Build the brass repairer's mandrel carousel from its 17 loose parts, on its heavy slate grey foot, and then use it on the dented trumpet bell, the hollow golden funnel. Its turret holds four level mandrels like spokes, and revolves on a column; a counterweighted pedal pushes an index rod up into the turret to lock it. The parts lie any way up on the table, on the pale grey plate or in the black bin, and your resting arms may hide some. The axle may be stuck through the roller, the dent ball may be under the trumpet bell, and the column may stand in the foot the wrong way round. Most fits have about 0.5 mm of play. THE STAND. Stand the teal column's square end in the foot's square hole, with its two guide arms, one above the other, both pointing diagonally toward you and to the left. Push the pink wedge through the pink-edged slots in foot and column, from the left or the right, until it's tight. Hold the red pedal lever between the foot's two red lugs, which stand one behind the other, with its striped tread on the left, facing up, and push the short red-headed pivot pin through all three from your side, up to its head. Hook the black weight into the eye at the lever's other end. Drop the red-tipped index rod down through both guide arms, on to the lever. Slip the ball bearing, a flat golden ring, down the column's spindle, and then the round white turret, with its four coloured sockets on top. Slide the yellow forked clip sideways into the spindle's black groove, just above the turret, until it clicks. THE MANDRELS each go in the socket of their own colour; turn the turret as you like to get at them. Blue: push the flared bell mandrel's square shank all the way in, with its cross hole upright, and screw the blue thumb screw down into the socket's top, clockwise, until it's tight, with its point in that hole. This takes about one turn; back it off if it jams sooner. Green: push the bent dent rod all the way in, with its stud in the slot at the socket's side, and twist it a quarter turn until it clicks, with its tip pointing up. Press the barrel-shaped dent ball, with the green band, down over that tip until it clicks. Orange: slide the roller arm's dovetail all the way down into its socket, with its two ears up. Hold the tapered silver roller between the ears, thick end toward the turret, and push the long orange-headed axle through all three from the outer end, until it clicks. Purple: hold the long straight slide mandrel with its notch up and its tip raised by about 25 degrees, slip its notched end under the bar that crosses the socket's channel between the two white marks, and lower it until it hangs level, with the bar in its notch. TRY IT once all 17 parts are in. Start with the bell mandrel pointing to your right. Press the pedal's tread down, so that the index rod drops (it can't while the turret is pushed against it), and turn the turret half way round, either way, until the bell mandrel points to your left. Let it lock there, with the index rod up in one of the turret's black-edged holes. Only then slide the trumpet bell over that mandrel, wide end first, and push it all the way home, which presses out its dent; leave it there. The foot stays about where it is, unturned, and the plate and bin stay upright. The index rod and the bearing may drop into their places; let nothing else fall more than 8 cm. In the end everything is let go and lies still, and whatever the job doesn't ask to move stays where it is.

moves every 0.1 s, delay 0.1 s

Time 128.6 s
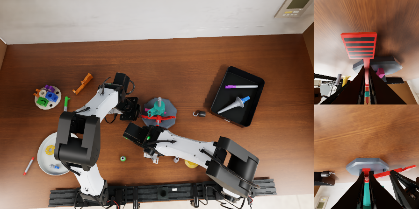C569 R502716302506589546401498516011 L486719320544590494516498599008

R498501495
R499501494
R499501495
R499501495
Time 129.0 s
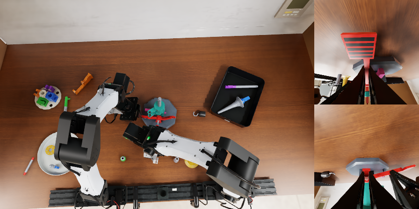C569 R502715302505589546401497517011 L486719320544590494516498599008

R499502495
R499502495
R499502495
R500502496
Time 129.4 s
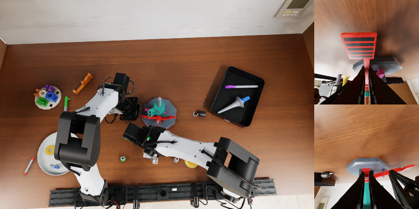C569 R501715302505589546402497517011 L486719320544590494516498599008

R500502498
R501502499
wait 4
R501501503
R502501505
R503502506
R502502505
R501502504
R501501504
R501501504
R501501504
R501501504
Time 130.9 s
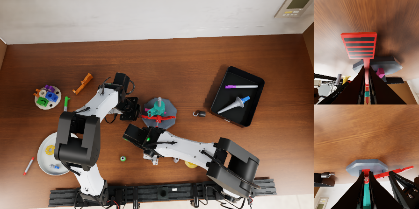C569 R501716301505589545401497516011 L486719320544590494516498599008

R501501504
R501501503
hold
hold
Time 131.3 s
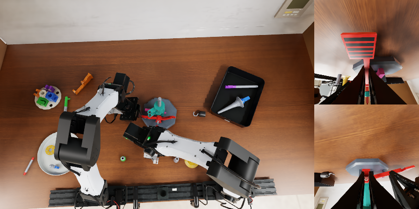C569 R502716302505589545401497516011 L486719320544590494516498599008

hold
R500502500498501500490
R500503500496501501490
R500502500497501501490
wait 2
